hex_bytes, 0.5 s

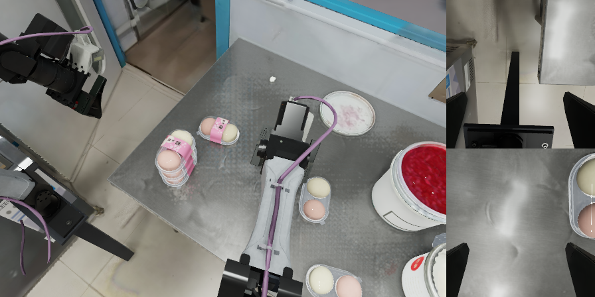R 147 658 321, 24 85 47, 92 -4 -40, 87. L -359 593 464, 23 90 37, 86 -1 -52, 87. Camera 823, 0 87 49, 100 0 0

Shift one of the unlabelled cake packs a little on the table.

7B9AE09118317517E5001800800800800800800009
